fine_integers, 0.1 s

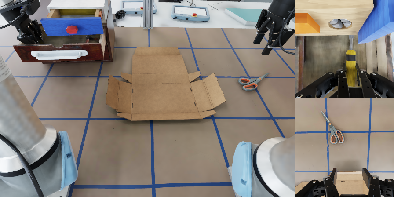R 437 -370 242, 0 0 -100, -100 -2 0, 60. L 573 447 147, 1 -26 -97, -100 -3 0, 22. Camera -78 32 577, 65 -3 -76, -2 -100 2
43739,-36980,24222,-22406,21973,24,6013,57271,44726,14662,21130,-20493,2783,2237

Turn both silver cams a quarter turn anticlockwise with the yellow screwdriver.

43734,-36975,24243,-22389,21999,24,6040,57289,44339,17675,21626,-20980,1932,27
